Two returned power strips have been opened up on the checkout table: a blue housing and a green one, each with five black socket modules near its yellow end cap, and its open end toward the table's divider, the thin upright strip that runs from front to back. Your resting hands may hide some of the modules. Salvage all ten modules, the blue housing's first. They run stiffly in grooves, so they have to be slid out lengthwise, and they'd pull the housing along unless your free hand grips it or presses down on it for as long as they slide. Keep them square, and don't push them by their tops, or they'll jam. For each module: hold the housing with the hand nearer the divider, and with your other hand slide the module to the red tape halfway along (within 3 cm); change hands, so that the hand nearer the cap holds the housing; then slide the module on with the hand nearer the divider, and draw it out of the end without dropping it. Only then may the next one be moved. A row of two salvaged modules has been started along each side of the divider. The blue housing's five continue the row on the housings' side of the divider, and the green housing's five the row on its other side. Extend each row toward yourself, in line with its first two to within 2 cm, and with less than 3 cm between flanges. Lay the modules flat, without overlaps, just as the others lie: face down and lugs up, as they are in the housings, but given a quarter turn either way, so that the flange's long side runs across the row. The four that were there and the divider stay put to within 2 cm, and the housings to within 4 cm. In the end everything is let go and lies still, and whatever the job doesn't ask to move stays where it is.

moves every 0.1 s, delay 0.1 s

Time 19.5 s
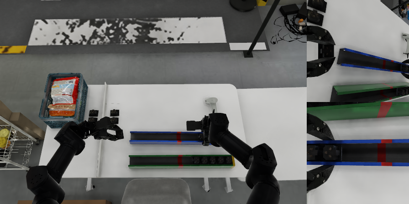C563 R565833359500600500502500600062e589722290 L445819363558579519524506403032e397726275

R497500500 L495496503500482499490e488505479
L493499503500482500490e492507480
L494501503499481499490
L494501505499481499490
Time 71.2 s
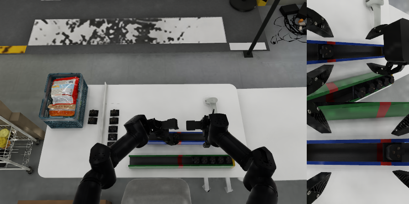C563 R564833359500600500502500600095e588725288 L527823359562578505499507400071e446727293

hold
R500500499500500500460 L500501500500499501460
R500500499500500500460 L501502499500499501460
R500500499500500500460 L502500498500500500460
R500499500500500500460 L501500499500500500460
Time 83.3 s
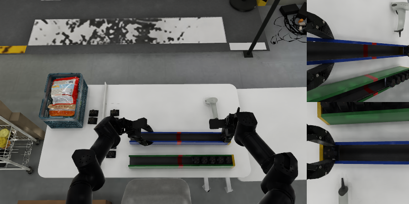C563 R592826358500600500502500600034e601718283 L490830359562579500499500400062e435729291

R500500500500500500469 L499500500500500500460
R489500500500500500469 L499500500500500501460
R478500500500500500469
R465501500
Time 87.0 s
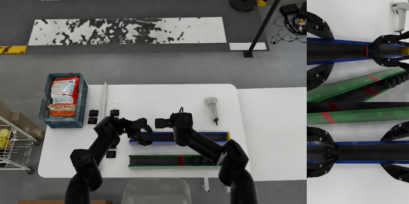C563 R525826359500600500502500600033e567728295 L489830359561579500499501400063e432729291

R512500499500500500540 L510494500500500500508
R523501500500500500540 L517490500
R533501500499500500529 L529486499502501499500
R534500499499500501519 L532486499
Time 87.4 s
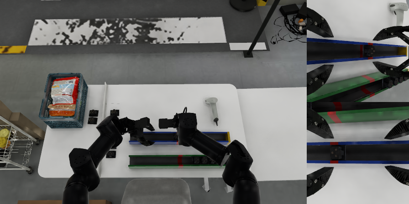C563 R531826359501600500501500600080e571728294 L494827360561579501500501400071e430729291

R532499499500501501509 L529488498
R531500499 L530492499502501500500
R531500499 L534495499
R525500500 L526497498
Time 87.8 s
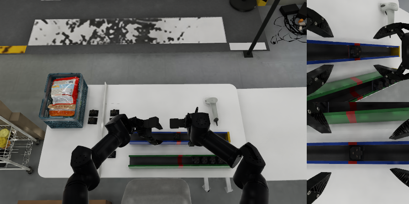C563 R545826359500600500502500600095e580727291 L506824360561579503500504400071e431728291

R523503500 L523499499501500500500
R522505500 L521502501
R521505500 L520501498501501500500
R516506500 L515502499
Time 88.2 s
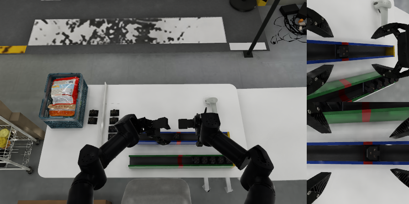C563 R555827359500600500501500600095e586726289 L517823359562579504499505400071e437728292

R513507500 L512502500
R516507499 L516500499501500500500
R509504500 L507500500
R506504500 L505502499
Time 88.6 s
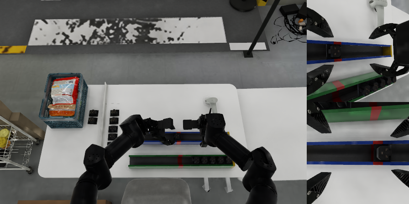C563 R560829359500600500502500600095e588726288 L522823359562579505499506400071e442728292

R505505500 L506502499
R506505499 L508501498
R507504500 L507501499
R505503501 L504501499
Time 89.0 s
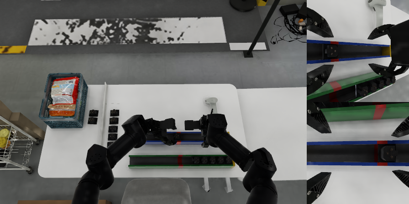C563 R562831359500600500501500600095e588726287 L524823359562579505500506400071e444728292

R505503500 L505500499
R505504500 L506501500501500500500
R505503500 L506501500
R503502500 L503501499
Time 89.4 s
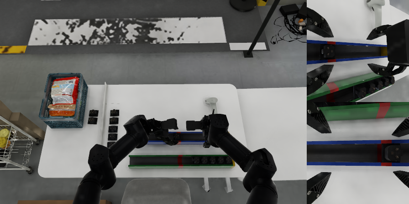C563 R564832359500600500501500600095e588726287 L527823359562578505500507400071e446728292

L500501498
hold
L499502499
hold
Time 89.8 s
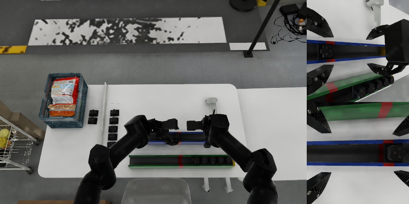C563 R565833359500600500502500600095e588726287 L527823359562578506500507400071e446728292

hold
L502499499
hold
hold
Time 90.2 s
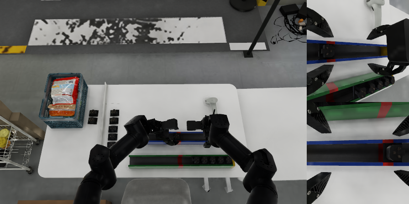C563 R565833359500600500502500600095e588726287 L527823359562579505500507400071e446728292

hold
hold
R498500501500499500460 L501500500500500500460
R496500501500499500460 L503500499500499500460
R497499501500499499460 L502500499500499500460
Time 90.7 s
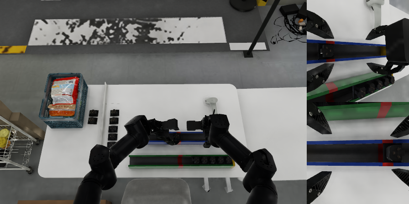C563 R564833359500600500501500600085e588726287 L527823359562579506500507400056e446728292

R499499501500500499460 L501500499500500500460
R500499500500500500460 L498500501500500500464
R500499501500500500460 L498500501500500500468
R500499501500500500460 L488501501499500500468
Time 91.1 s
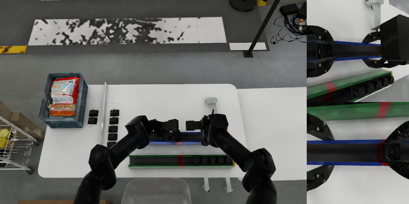C563 R564833359500600499501501600062e587726287 L528823359562579505500507400033e446728292

L478501501497500500468
L467501502496499501490
L463501502496499501490
L468501501496500500490
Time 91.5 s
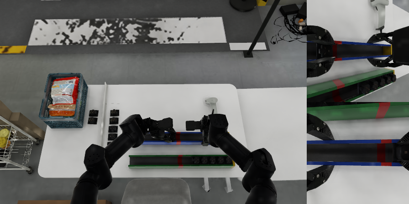C563 R563833359500600499501501600062e587726287 L519823359562579502500503400032e441728292

L467502501
L463502502
L467502501
L468502500
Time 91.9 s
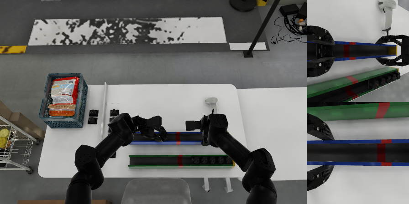C563 R563833359500600499501501600062e587726288 L507823359562579500499501400032e433728292

L465502499
L468502500
L469502499
L466502499
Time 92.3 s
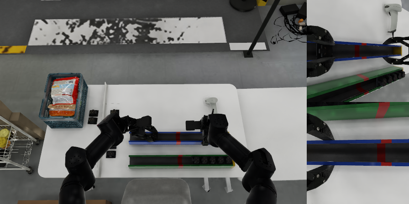C563 R563833359500600499501501600062e587726288 L495823359562579500499501400032e425727291

L468502500
L468502500
L464502499
L466502500
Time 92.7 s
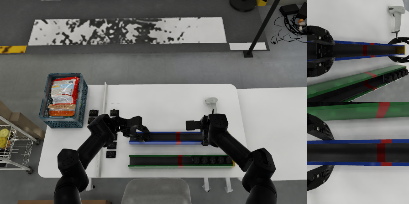C563 R564833359500600499501501600062e587726288 L482823359562578500499501400032e419727289

L467502500
L465502500501499501490
L466502500
L468502499502499500490
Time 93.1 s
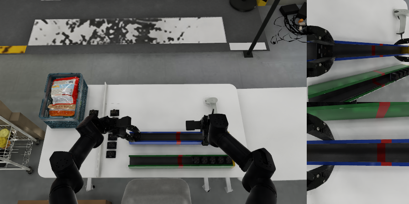C563 R564833359500600499501501600062e587726288 L469823359561579501500501400032e415726288

L466501499503500500490
L466502500
L467501498502499501490
L464499497503499500490
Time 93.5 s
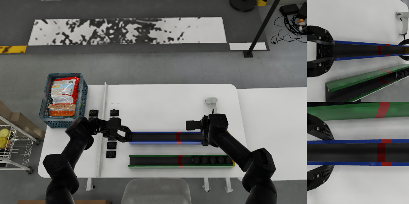C563 R563833359500600500501500600062e587726288 L458823359562578503499505400032e411726286

L468500498
R508501499 L471499495500498502490
R506501499 L482492489
R494500499 L494489486500495500490e461494473
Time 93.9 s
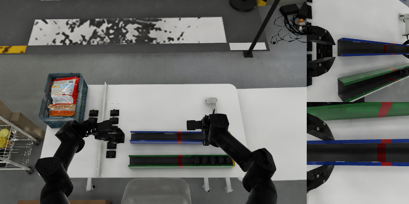C563 R565833359501600500502500600062e588726287 L447822357561579505500506400032e404725282

R494500499 L496490485499491500490
R496500499 L498490483500487498490
R497500499 L498491484500483498490
R498500500 L496497480499482499490
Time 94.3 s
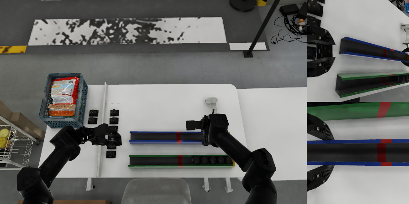C563 R564833359500600500501500600062e587726287 L444819352559579516518506402032e390721271

L497497481499483499490
L496500481499483499490
L495501483499482500490
L495503481499482499490
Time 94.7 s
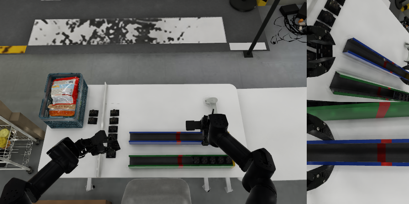C563 R564833359500600500501500600062e587726287 L441819346553579531544505410032e380717259

L495502482499482499490
L493503481499482499490
L494502483499482499490
L493503482499482499490
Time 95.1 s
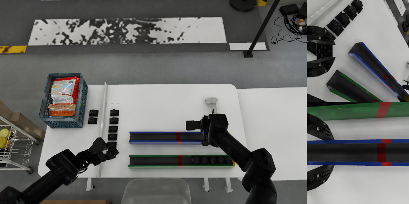C563 R564833359500600499501501600062e587726288 L438820339544579544568503426032e376715251

L494502483499482499490
L494503483499482499490
L495502484500482499490
L494503483500482499490e499503483
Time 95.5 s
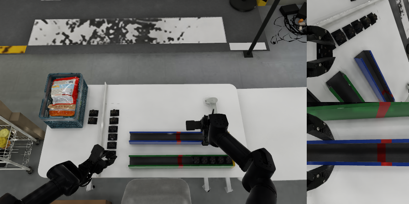C563 R564833359500600500501500600062e587726288 L434821333530579553585502448032e374713245

L494504483500482499490e500505484
L495508486500481498490
L497512488500482498490
L498515493499482499490
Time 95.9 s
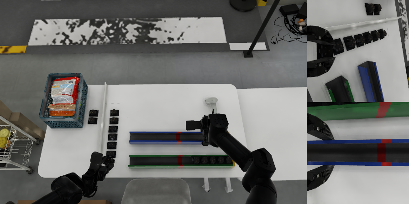C563 R564833359500600500501500600062e587726288 L431824327516579560596501473032e375716240

L498516498499483499490
L501510501501489499490
L499508501501492500490
L499507502500493500490
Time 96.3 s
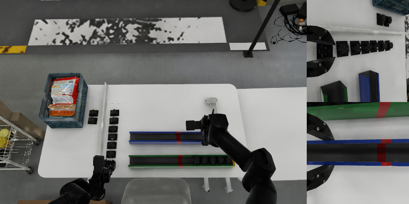C563 R564833359500600500501500600062e587726288 L430830325504579561600501493032e378723238

L500507503500494500490
L499506504500495500490
L499507503500497500490
L498506503
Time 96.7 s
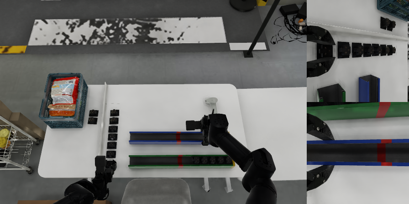C563 R564833359500600500501500600062e587726288 L430833326499579561600501500032e381727238

L499504503
L500502502
hold
hold
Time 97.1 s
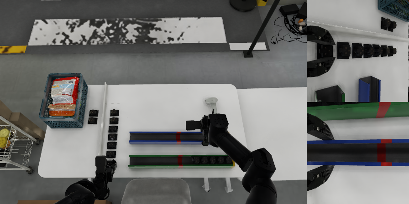C563 R564833359500600499501501600062e587726288 L430834327499579561600501501032e382728239

hold
R500500500500500500514 L499500500500500499540
R500500500500500500511 L499500500500500499540
R500500500500500500509 L498490500500499500540
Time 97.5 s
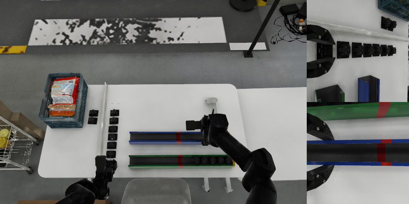C563 R564832359500600500501500600065e587726288 L430834327500579561600500501043e382727239

L499479500500499500540
L508470502501505500529
L515466502501509500519
L513472504501507499509
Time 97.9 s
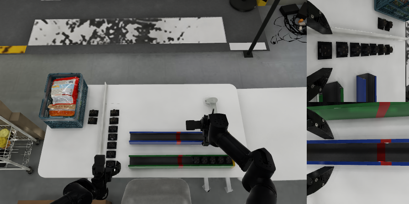C563 R564832359500600500501500600072e587726288 L432827326501579561600501497087e379724239

L520484504501511499500
L529493502501517500500
L532496502500519500500
L533497502500519499500
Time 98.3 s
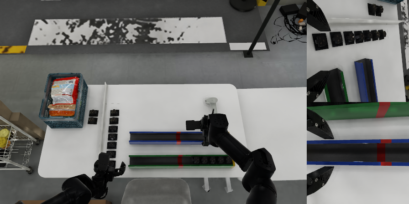C563 R564832359500600500501500600072e588726288 L441821326513579560598501478094e377720241

R500490500 L532497503501519499500
R500480500 L531499501500519500500
R499469501 L527499501500516500500
R498463501 L523497503501513500500
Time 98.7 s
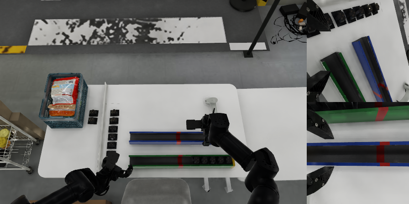C563 R564828358500600498502502600072e590725287 L454821326529579554588500452094e378722245

R498463501 L521499501500512500500
R493475488 L522499501500513499500
R488485475 L523499501500514500500
R486493470 L520499501500512500500
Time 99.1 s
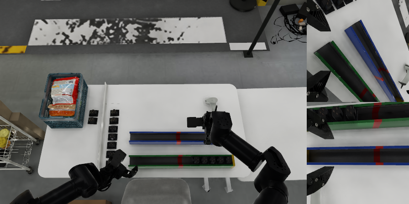C563 R562816355500600500502500600072e597721284 L463821326539579547577500436094e381723249

R487497470 L523498502501513499500e508507508
R487500468 L523499501501515500500e509508510
R488501473 L519498502500511500500
R488501473500498500500 L521498502500513500500
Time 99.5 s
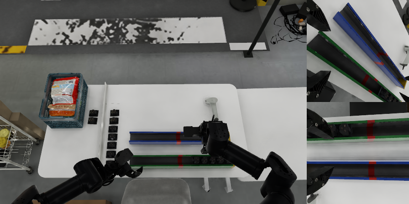C563 R557814343500600499502501600072e602722279 L472821326547579539563500422094e384726254

R488500470 L528500500500517500500
R487502468 L530503501500519500500
R488503472 L526505501500518500500
R493503483 L515504502500510500500
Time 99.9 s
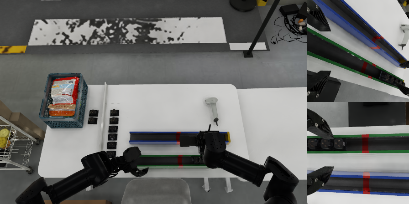C563 R553814331500600499501501600072e603723275 L483822325555579526542500409094e389728260

R495507489 L512505502500510500500
R498510493 L513506500500513500500
R497511491 L513505501501512499500
R498510495 L509505501500511499500
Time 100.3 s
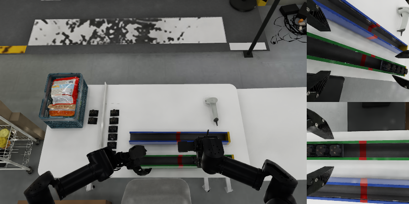C563 R551817327500600499500501600072e603725273 L488824325559579516526500403094e393729266

R499509498 L506506500500510500500
R500509500 L506504502501509500500
R500508500 L506504500500509500500
R500507500 L505503501500509500500
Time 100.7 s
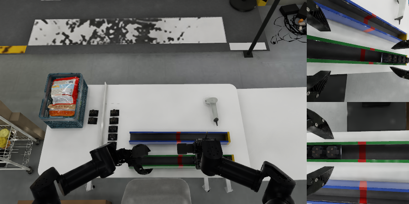C563 R550821326500600499500501600072e603727273 L491827325561579508512500401094e397730270

R500507500 L505503501500510500500
R500505500 L504502501500507500500
R500503500 L501501501
hold
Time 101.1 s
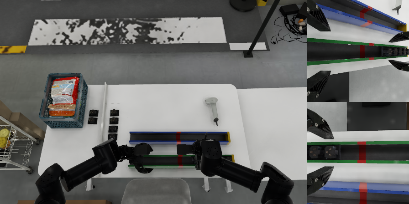C563 R550823325500600499500501600072e602727272 L493828325561579501501500400094e400730273

hold
hold
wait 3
R500501499500500500460 L501500499500500500460
R499503498500500500460 L501500499500500500460
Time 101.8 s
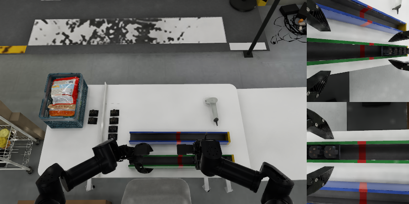C563 R550823326500600499500501600069e602728272 L493828325562579501501500400092e400730274

R499503498500500500460 L501500499500500500460
R500501499500500500460 L500501499500500500460
R501500500500500500465 L500501499500500500460
R501500500500500500469 L500501499500500500460
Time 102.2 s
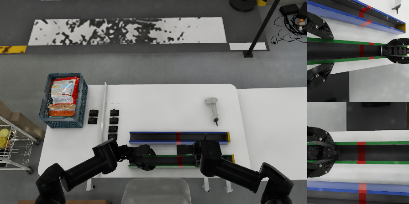C563 R550824325500600499500501600032e601728272 L493828325562579501501500400062e400730274

R490500500500500500469 L500501499500500500460
R478500500500500500469
R468500499
R471500499
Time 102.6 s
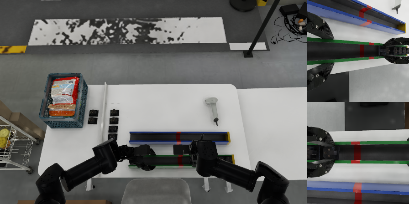C563 R544824325500600500501500600032e598730274 L493828325562579501501500400062e400730273

R476500499
R486500500
R488500500
R489500500
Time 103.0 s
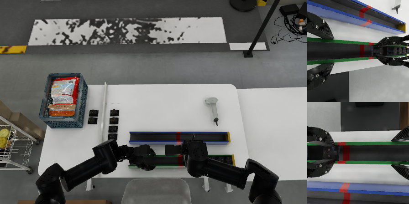C563 R536824325500600499500501600032e592732277 L493828325562579501501501400062e400730273

R488500500
R491500500
R493500500
R493500499
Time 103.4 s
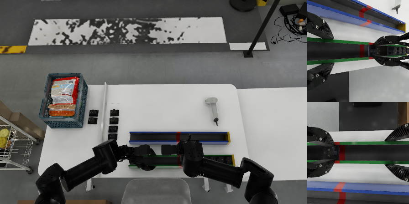C563 R532824325500600500500500600032e589733279 L493828325562579501501501400062e400730273

R493500500
R492500500
R495500500
R498500499
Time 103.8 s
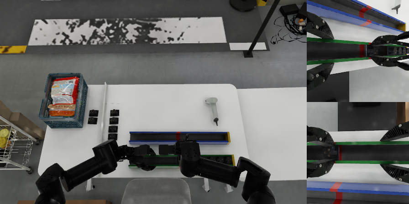C563 R529824325500600500500500600032e587734280 L493828325562579501501501400062e400730273

Re498504497
Re498503497
hold
R500500499500500500540 L500500500500500501514
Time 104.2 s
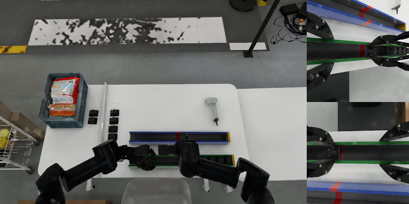C563 R528824325500600500500500600032e586735279 L493828325562579501501501400062e400730273

R501500500500500499540 L500500500500500501510
R512500500500500500540 L509494500500500500508
R522500502501500500540 L519487501
R533500501500501499529 L530483502
